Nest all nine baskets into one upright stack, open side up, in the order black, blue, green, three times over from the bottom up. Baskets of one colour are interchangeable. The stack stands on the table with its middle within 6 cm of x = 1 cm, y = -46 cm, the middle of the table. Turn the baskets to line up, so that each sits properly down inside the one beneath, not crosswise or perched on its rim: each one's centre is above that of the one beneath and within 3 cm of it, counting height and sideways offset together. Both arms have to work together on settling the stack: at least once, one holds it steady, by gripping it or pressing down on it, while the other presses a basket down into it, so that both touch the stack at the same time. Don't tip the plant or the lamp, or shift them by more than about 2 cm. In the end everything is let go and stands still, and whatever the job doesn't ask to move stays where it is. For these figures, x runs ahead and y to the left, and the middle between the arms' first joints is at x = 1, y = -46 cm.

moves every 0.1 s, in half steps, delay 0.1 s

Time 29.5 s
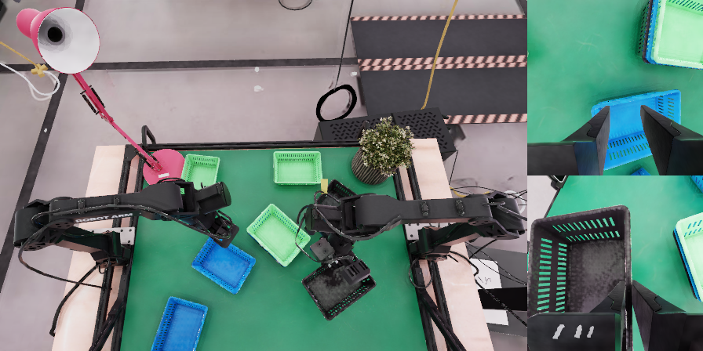C567 R539705278476587458450526583005 L469710303530595498578474443027

R477498536500534500496 L484506493500496500500
R477498536500534500496 L482506492
R477496536500534500496 L482504492
R478498534498534499496 L484504491500498500500
R478498534498534499496 L484504493500496500500
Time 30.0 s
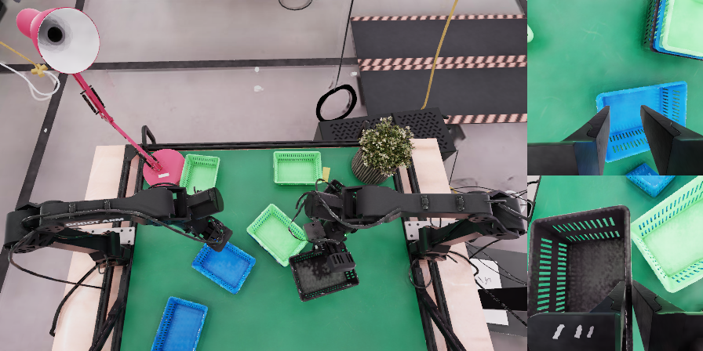C567 R533705287464587467476526594005 L465711300530595498579474445027

R478500534500534500496 L484506493
R478498534500534500496 L483504490500496500500
R477498531499532502496 L483504490
R478498530500534500496 L484504491
R477498531500534500496 L484504493500498500500
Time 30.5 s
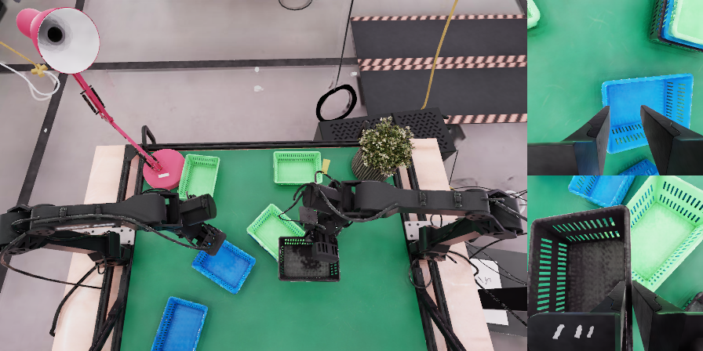C567 R528705295456587478504526596005 L461712298530595499581474447027

R478498530500534500496 L484504493
R479498528500534500496 L484504493500496500500
R479498528500534500496 L483506490
R479498528499534502496 L483506490
R478498525499532502496 L484504493500498500500
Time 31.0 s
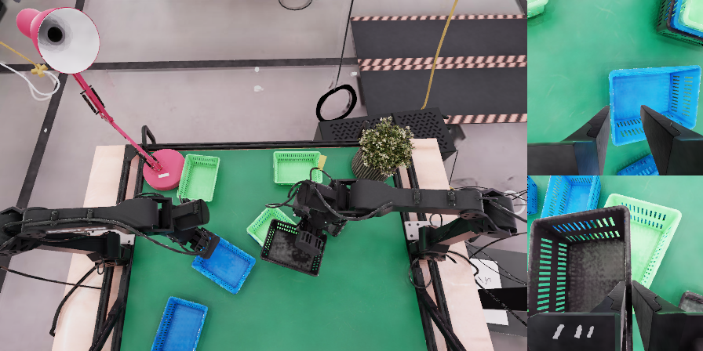C567 R523705302452588492532525591005 L457713296530595500582474449027

R481498522500528500496 L485504493
R486498516500520500496 L489504495
R488498512500520500496 L491502496
R489498510500520500496 L493502497500498500500
R490498508499518502496 L493502497
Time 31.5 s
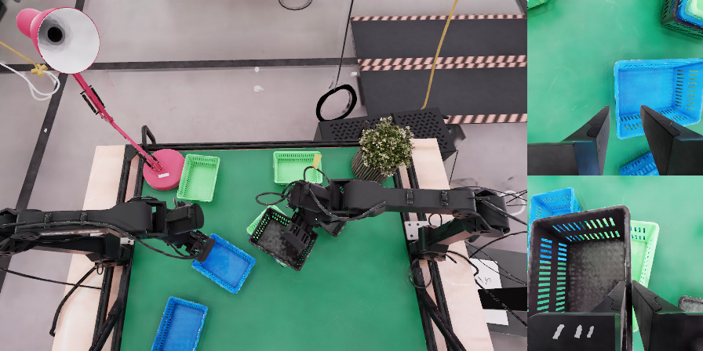C567 R519705306452588503551526582005 L454714294530595500582474449027

R492498507500514500496 L493502497
R493498506500514500496 L493502497
R493498506500518500496 L493502497500498500500
R495498506500516500496 L495502498
R494498504499512502496 L496502500
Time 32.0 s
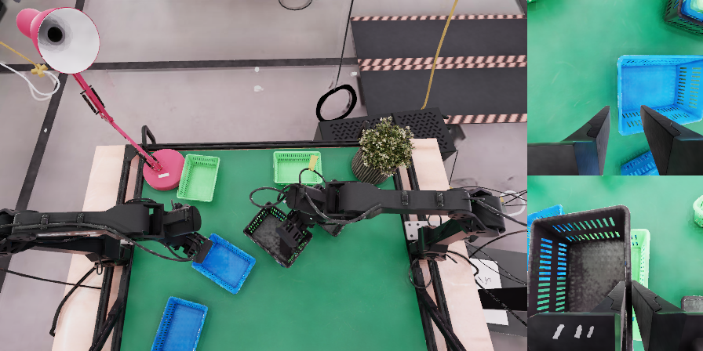C567 R517705308453588510562525574005 L453714294530595500583474451027

R496498505499510502496 L496502500
R497500501500506500496
R500500500
hold
hold
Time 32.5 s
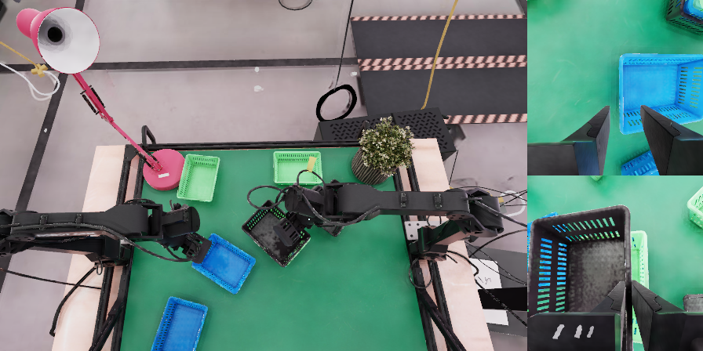C567 R517705309453588512566526570005 L452715293530595500583474451027

hold
R505514509 L504518495
R510526518 L509538491
R510538516 L510548492
R505542509 L513548495497498501500
R501538503 L511542496
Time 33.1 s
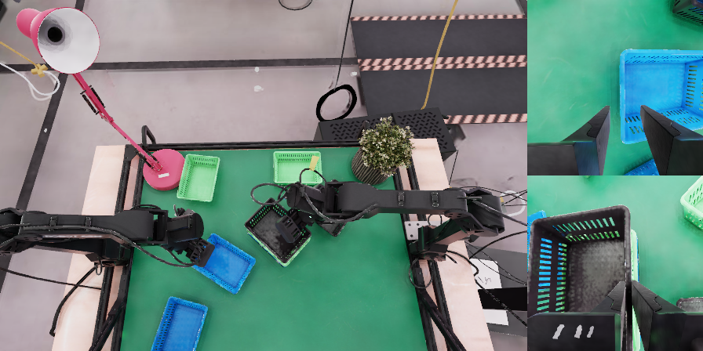C567 R518710311454588513567525570005 L454722292530595500583474451027

R501534503 L510536498
R502528501 L509524500500500500495
R500522500 L507520499500500500495
R500512500 L504512500
R500508500 L501510498
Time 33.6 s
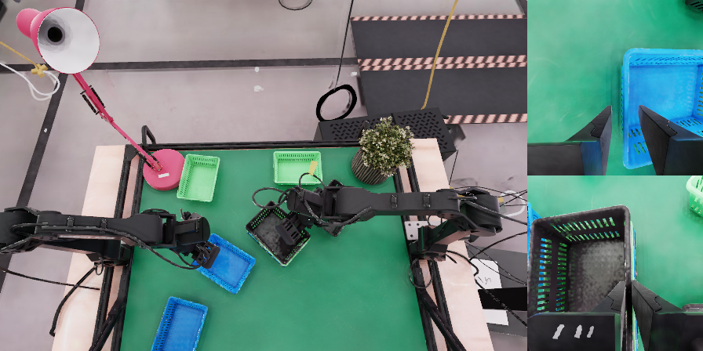C567 R518717312453588513567526570005 L456729292530595500583474451024

R499504502502500501515 L501504498500500500476
R499502502503500499515 L501502498500500500476
R500500500501500498516 L501502503500500500488
R500498500500500500506
R504492500500500500508 L500482500
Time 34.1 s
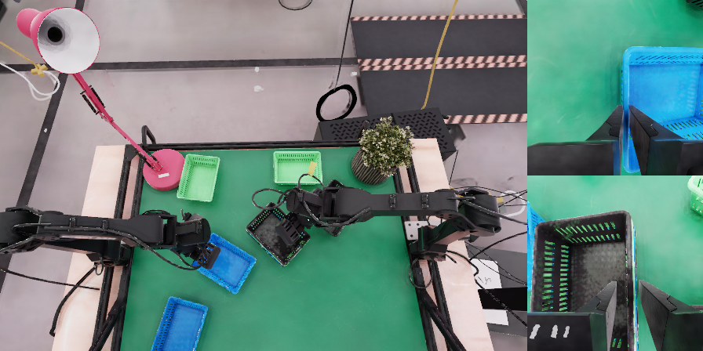C567 R518718312454588513567525570022 L456730291530595500583473452005

R506486501500498500506 L498462499
R522458501 L505426502
R537436501 L508402506
R550432501 L519396511
R561444501 L525406513
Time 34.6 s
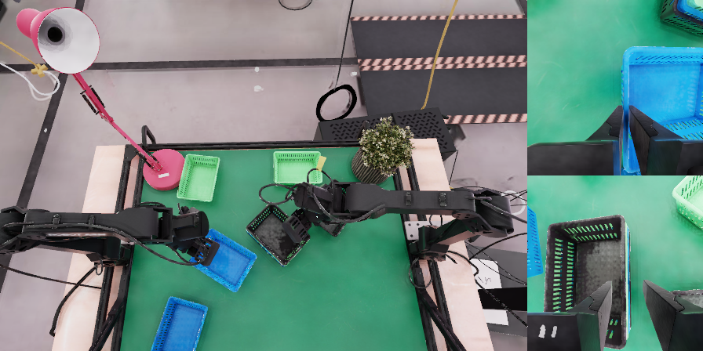C567 R524709312453588513566525571028 L457714292530596500584474452005

R539470500 L517448510
R513490499 L505484502
hold
hold
hold
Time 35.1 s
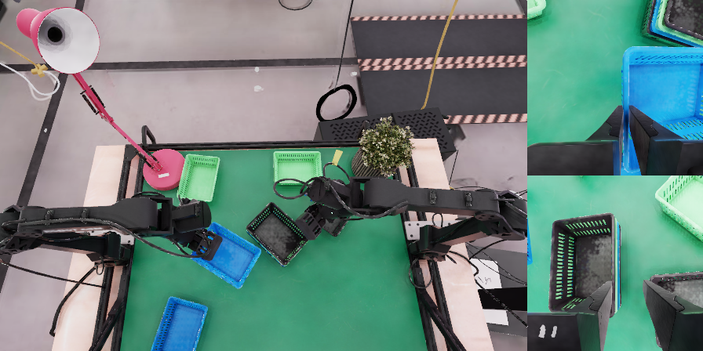C567 R530703312453587513566525571028 L460705294530595500584474452005

R508502501496510498500 L509494504
R517506501493518497500 L516488509500502500496
R529510500488528497500 L527484514500504500496
R536514499488534497500 L531486518502506501496
R538514499488538497500 L537488521503506499496
R537512501487538494500 L537492521501506498496
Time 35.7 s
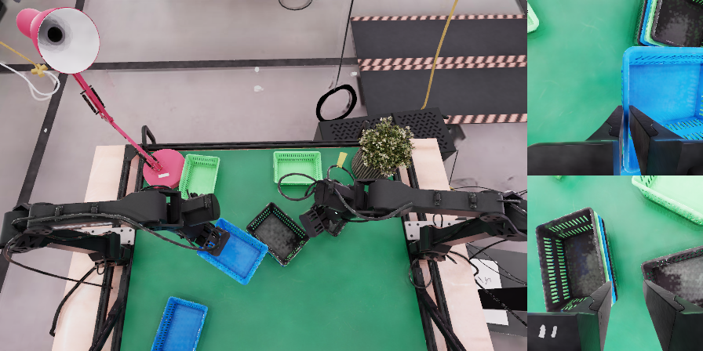C567 R535705312458590515580528554028 L465703297529596499582474449005

R535512500486538496500 L537494521500506500496
R536512499488538497500 L537494521500506500496
R538514499490538498500 L537494521501506498496
R537512501490538498500 L537494521501508498496
R537512501490538498500 L539496522500506500496
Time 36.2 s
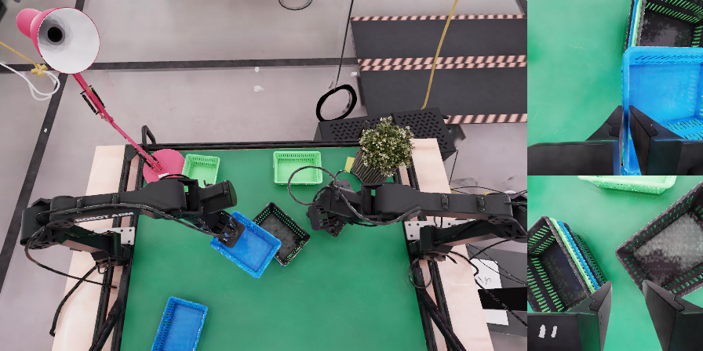C567 R544708312467592519593529522028 L475702302530595498579474445005

R538512499493538497500 L539496520500506500496
R538512499493538497500 L539498522500506500496
R538512499492538499500 L537498521500506500496
R537512501494540499500 L535498520502506501496
R537512501494540499500 L537496521503506499496
